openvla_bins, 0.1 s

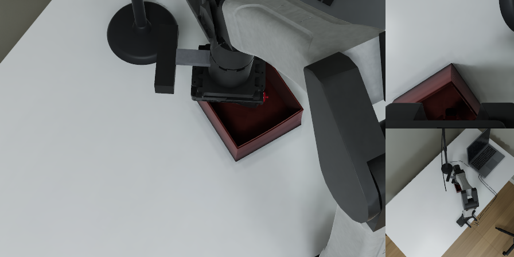R 93 -49 796, -1 34 94, 6 -94 34, 23. Camera 758, 0 -35 -94

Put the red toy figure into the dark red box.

128 128 128 128 128 128 57
